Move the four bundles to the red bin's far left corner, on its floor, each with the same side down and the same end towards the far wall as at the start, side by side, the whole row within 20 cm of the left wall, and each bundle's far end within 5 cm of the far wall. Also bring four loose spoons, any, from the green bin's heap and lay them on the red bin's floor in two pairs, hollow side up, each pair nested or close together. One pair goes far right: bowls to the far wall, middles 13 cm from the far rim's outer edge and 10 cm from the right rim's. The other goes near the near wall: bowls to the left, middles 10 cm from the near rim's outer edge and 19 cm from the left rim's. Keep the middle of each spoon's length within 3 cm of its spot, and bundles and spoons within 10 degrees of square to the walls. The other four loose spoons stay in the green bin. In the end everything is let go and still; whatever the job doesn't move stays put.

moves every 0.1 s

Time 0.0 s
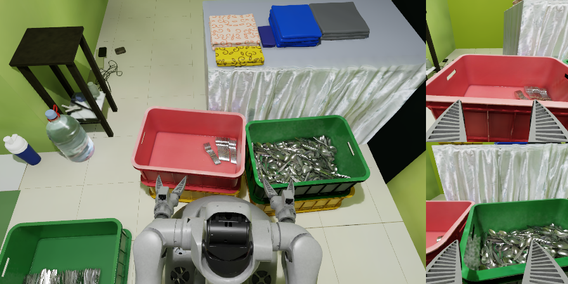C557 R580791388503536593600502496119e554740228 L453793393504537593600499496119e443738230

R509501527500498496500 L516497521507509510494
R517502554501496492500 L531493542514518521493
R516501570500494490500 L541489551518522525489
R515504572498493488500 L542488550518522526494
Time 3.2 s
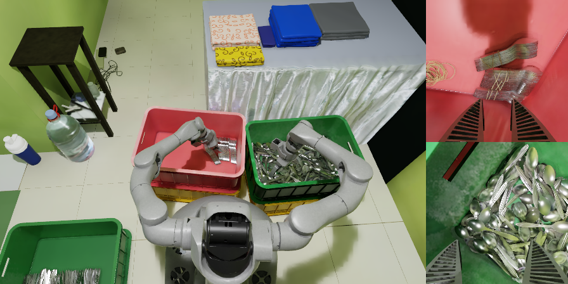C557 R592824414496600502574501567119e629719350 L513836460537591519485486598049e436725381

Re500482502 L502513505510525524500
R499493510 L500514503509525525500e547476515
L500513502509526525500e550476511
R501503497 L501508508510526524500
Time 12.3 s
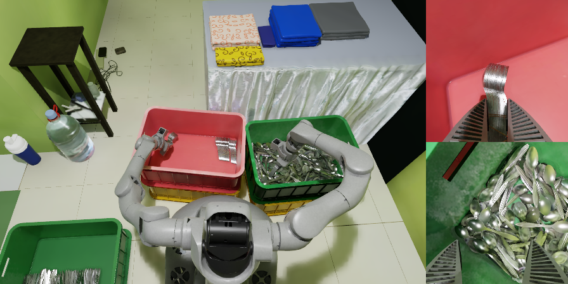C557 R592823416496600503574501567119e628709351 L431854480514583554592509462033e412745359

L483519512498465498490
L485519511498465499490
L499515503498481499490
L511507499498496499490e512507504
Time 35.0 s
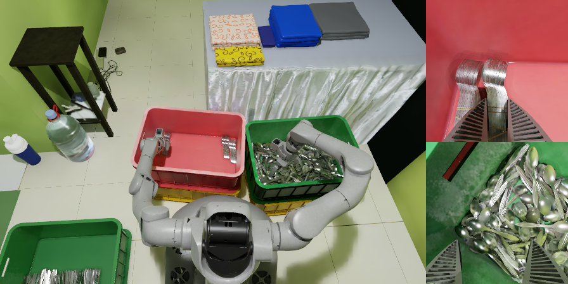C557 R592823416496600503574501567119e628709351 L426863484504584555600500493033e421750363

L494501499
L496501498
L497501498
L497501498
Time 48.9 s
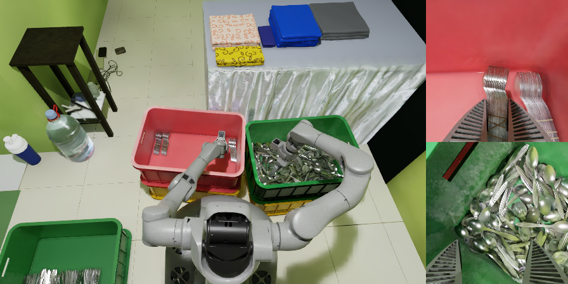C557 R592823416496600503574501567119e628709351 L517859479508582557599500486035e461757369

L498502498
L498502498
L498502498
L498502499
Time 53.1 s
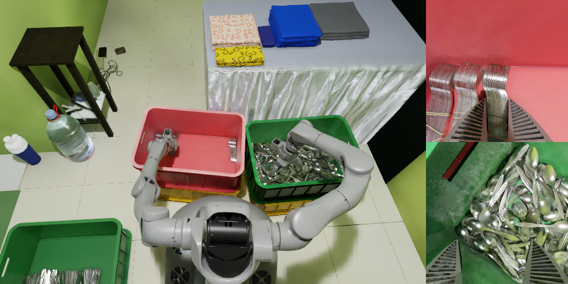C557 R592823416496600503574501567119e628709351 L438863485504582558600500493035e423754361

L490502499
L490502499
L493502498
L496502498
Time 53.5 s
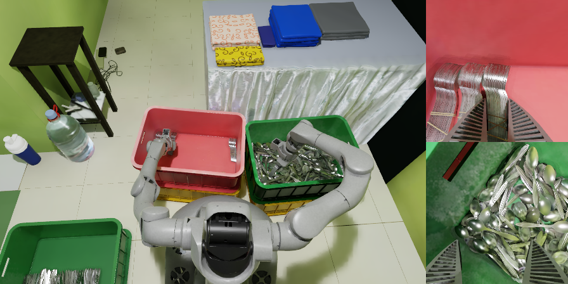C557 R592823416496600503574501567119e628709351 L436863485504582558600500493035e422753362

L497502498499500500504
L498502498
L498494494500499500514
L498486489500499501505
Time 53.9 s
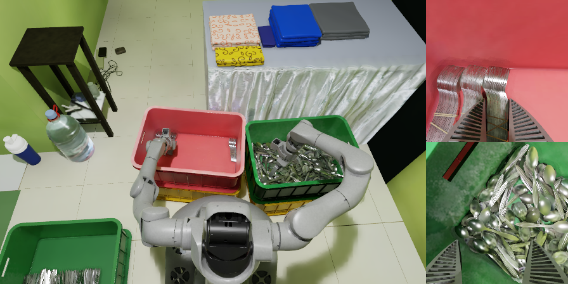C557 R592823416496600503574501567119e628709351 L436860485503581559600501493040e421754360

L509481482499500500506
L519480478
L541491484499502499516
L561502491500502499515
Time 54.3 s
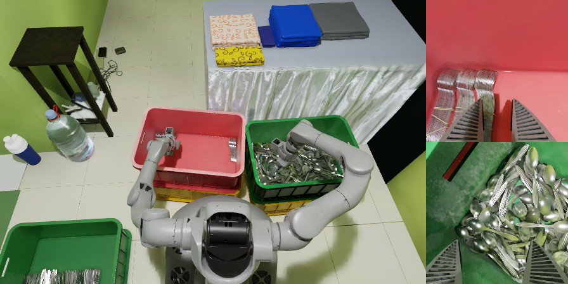C557 R592823416496600503574501567119e628709351 L445852481503580559600501493053e420759354

L574506495500502498522
L575505496500502498516
L575504496500502498522e539519504
L575503497500501498516e541517505
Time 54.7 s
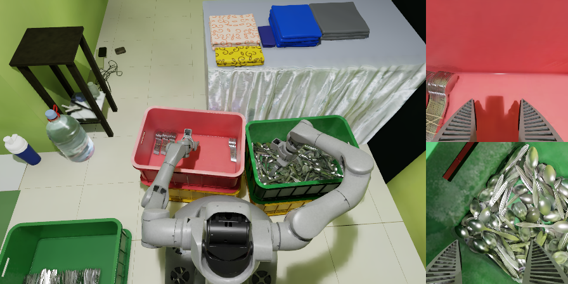C557 R592823416496600503574501567119e628709351 L469852480504579561600500492078e431765355

L577504496500501497522
L574503498501502498515
L571501500501502498522
L571501500501501498516
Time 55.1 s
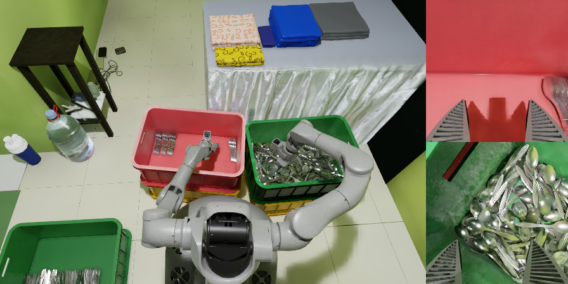C557 R592823416496600503574501567119e628709351 L501854479508578562600498490109e448768358

L561503504501501499513
L553507507500501499506
L540509511
L536508513
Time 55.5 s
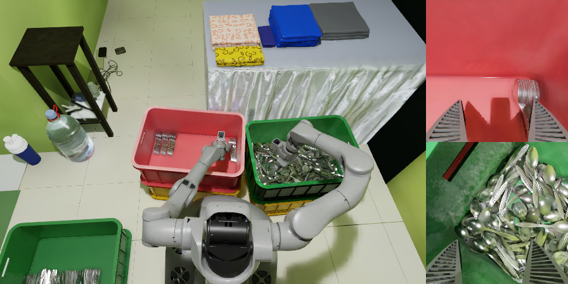C557 R592823416496600503574501567119e628709351 L518857481508578562599497490117e461763364

L521504509
L509499503
hold
L501501498
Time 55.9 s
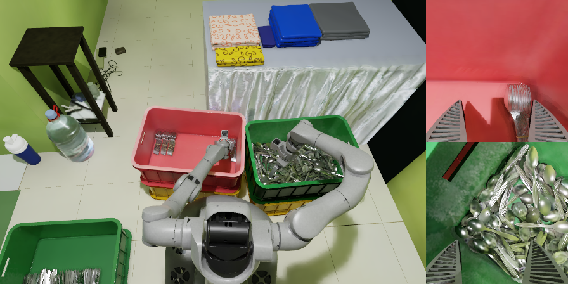C557 R592823416496600503574501567119e628709351 L523857483509577563599497490117e466757368

L500503497
L500503497
L500503497
L500502498
hold
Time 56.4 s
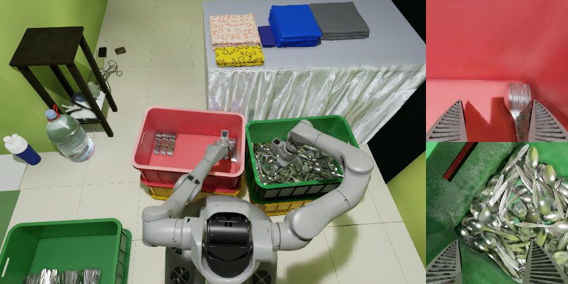C557 R592823416496600503574501567119e628709351 L523857483509578562599497490117e466757368

hold
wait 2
L502502501
L503504501
L505503504
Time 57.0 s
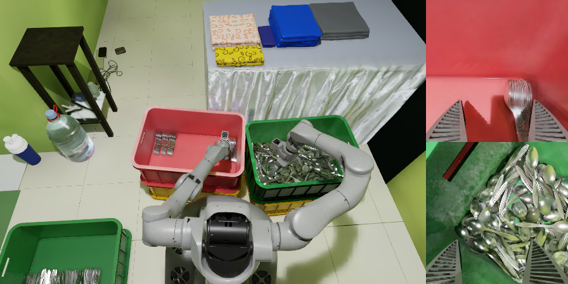C557 R592823416496600503574501567119e628709351 L524860482509578562599497489117e468756369

L505503504
L504502504
L502501503
L501501503
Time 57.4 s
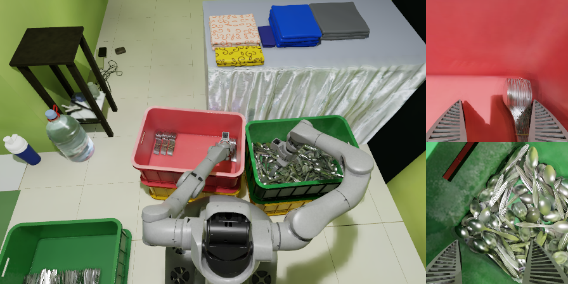C557 R592823416496600503574501567119e628709351 L524862482509578562599497489117e471752371

L501502503e509486507
L502502503e513479510
L497501506
L497498506
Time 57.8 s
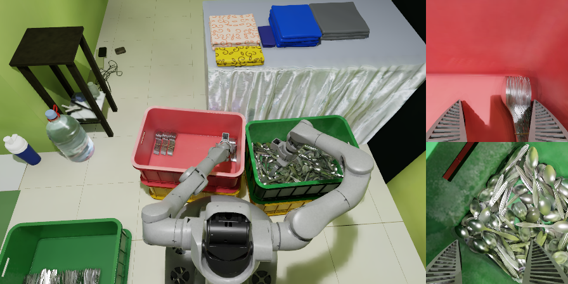C557 R592823416496600503574501567119e628709351 L525864482509578562599497489118e474746373

L500498503
L497499502
L494500502
L490500501
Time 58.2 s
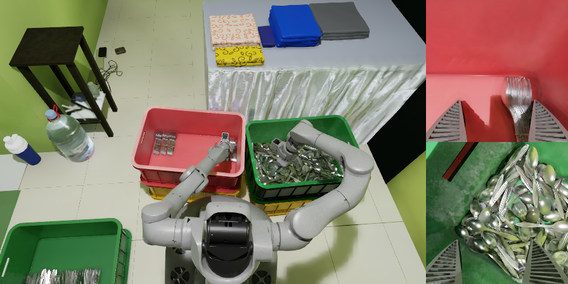C557 R592823416496600503574501567119e628709351 L524864483509578562599497489118e474745374

L486500500e471534485
L484500498e464543481
L497504489e462552475
L514505485499504498500e469556471
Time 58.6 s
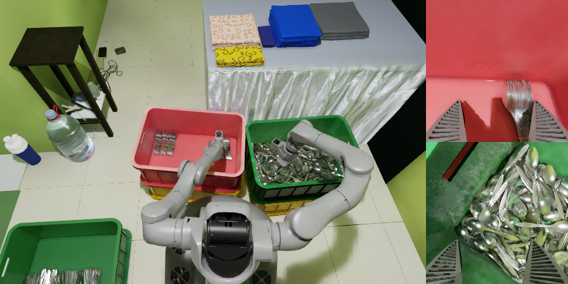C557 R592823416496600503574501567119e628709351 L513863486505577564600499493118e470743376

L519504485499504498500e476556469
L520504487499503498500e484553469
L519503490499503498500e492547471
L515499495e498538475
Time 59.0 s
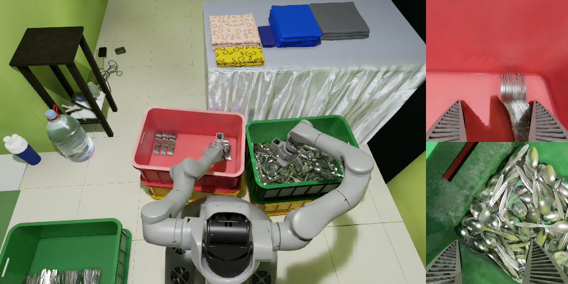C557 R592823416496600503574501567119e628709351 L516864483508578562600498491118e464750373

L511497498e501527481
L508497500e503516488
L505498501
L501499501
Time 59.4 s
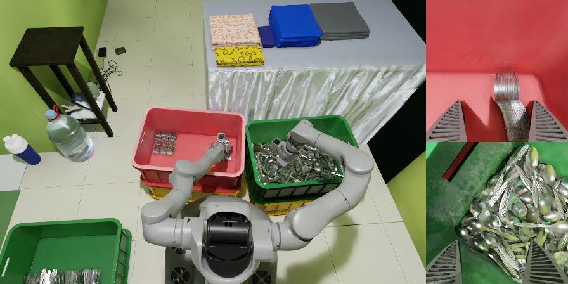C557 R592823416496600503574501567119e628709351 L518864482509578562599497490118e465756369

hold
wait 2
L500491499496500500500
L500483498493500501500
L497470499491500501500
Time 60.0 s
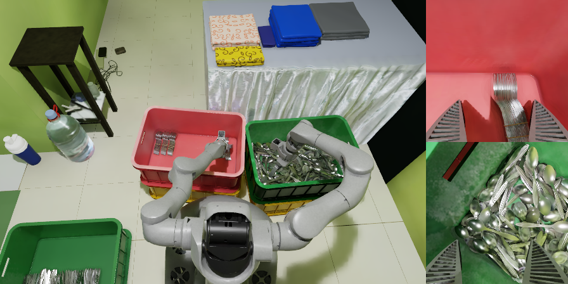C557 R592823416496600503574501567119e628709351 L518860481508582557599497489118e465752372

L497464497489500501500
L494460498490500501500
L494460497491500501500
L493461496492500500500
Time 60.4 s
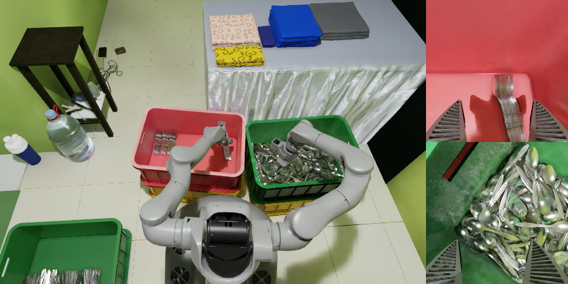C557 R592823416496600503574501567119e628709351 L517846478507590544599497489118e464741378

L493461496493500500500
L495475500496500500500
L499490502
L501498500
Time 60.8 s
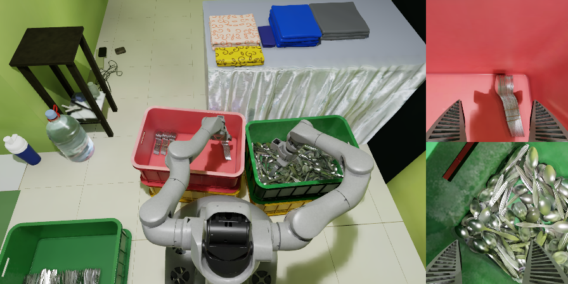C557 R592823416496600503574501567119e628709351 L515838477507592539599497489118e463735381

hold
hold
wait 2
L498501501e502500500
L493504500499498501500e501501500
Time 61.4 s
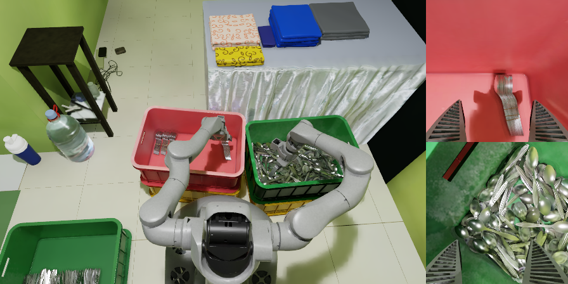C557 R592823416496600503574501567119e628709351 L514838478507592539599497490118e463735381

L486509498499497502500e501501500
L483514493498496502500e498502499
L476517493497495503500e498502500
L471517495497494504500e500502500
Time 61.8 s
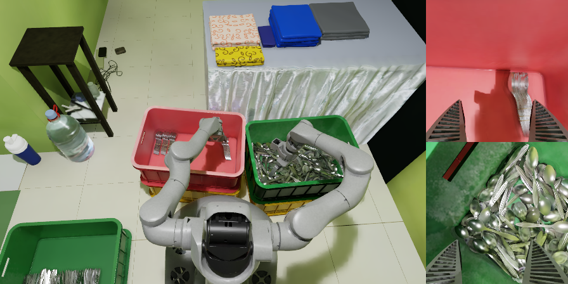C557 R592823416496600503574501567119e628709351 L506843477501593537600501497118e462735381

L472517493497493503500e500503499
L472517494498493503500e498504499
L471514497499493503500e499503499
L474510500499493503500e502503499
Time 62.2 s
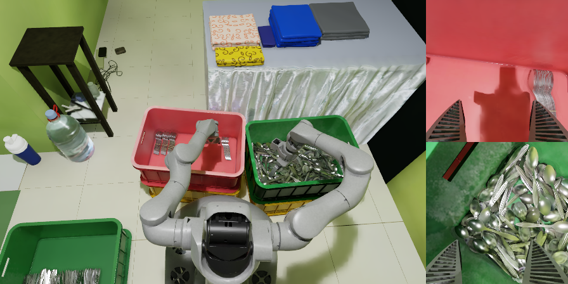C557 R592823416496600503574501567119e628709351 L495848476493593535600505507118e462736381

L480507503500494503500e505503499
L491506501501496502500e505505498
L498506500e503505498
L504501504502499500500e506505497
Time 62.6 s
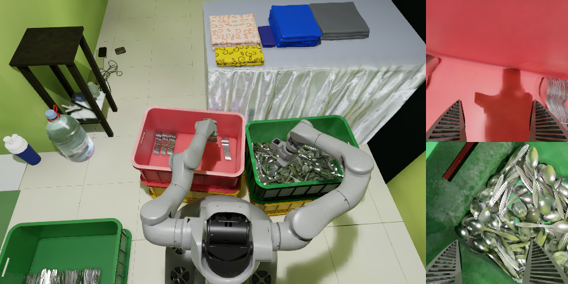C557 R592823416496600503574501567119e628709351 L492848479489592537599507512118e464737380

L515500503502501500500e507504498
L521500501502502499500e508504497
L529499500502503498500e509505497
L535499498502505498500e510505496
